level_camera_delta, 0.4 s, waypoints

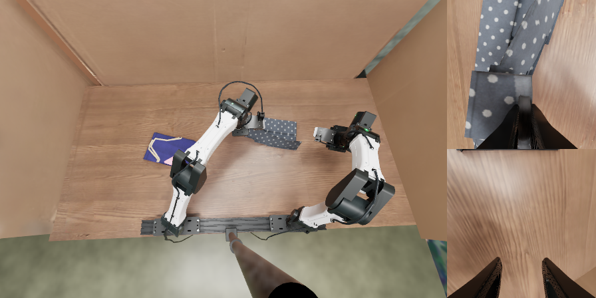R 468 810 334, 7 92 39, 20 -40 90, 39. L 73 780 373, 21 96 20, 5 20 -98, 12. Camera 930, -1 94 33, 100 1 0

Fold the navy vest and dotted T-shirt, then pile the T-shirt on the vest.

R500500500500500500501 L502491515506500498488
